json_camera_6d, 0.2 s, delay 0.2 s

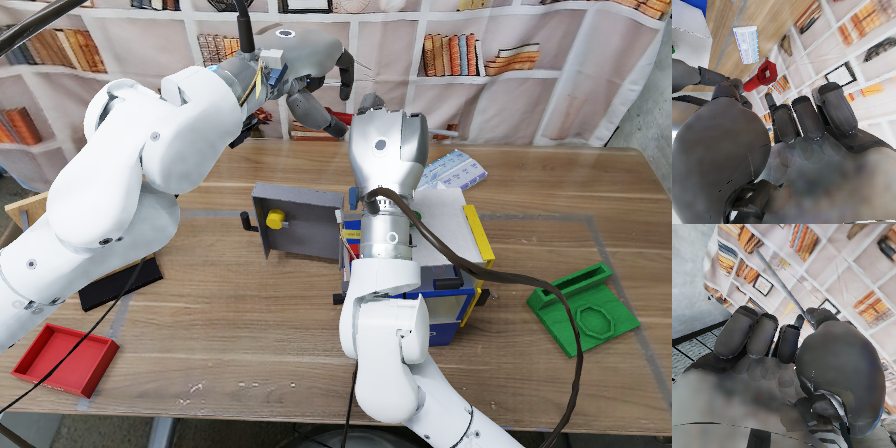R 59 -139 590, 25 -43 87, -20 86 48, 5, tips -47 -150 232, -46 -162 232, -21 -135 138, -1 -137 134, 13 -143 127. L 5 -149 566, 27 31 91, 5 -95 31, 38, tips -66 141 219, -66 190 219, -33 154 123, -15 157 118, 1 164 112. Camera 789, 0 -63 -78
{"right": {"position": [0.059, -0.139, 0.590], "rotation": [0.947, 0.295, -0.129, -0.202, 0.855, 0.478], "gripper": 0.005, "thumb": [-0.047, -0.150, 0.232], "index": [-0.046, -0.162, 0.232], "middle": [-0.021, -0.135, 0.138], "ring": [-0.001, -0.137, 0.134], "little": [0.013, -0.143, 0.127]}, "left": {"position": [0.005, -0.149, 0.566], "rotation": [-0.962, 0.041, 0.271, 0.047, -0.949, 0.310], "gripper": 0.038, "thumb": [-0.066, 0.141, 0.219], "index": [-0.066, 0.190, 0.219], "middle": [-0.033, 0.154, 0.123], "ring": [-0.015, 0.157, 0.118], "little": [0.001, 0.164, 0.112]}}

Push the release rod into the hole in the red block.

{"right": {"position": [0.059, -0.139, 0.590], "rotation": [0.947, 0.294, -0.130, -0.200, 0.855, 0.478], "gripper": 0.000, "thumb": [-0.047, -0.150, 0.232], "index": [-0.047, -0.163, 0.232], "middle": [-0.021, -0.135, 0.138], "ring": [-0.001, -0.137, 0.134], "little": [0.013, -0.143, 0.127]}, "left": {"position": [0.007, -0.145, 0.579], "rotation": [-0.960, 0.045, 0.275, 0.046, -0.948, 0.315], "gripper": 0.040, "thumb": [-0.066, 0.142, 0.219], "index": [-0.066, 0.190, 0.219], "middle": [-0.033, 0.154, 0.123], "ring": [-0.015, 0.157, 0.118], "little": [0.001, 0.164, 0.112]}}
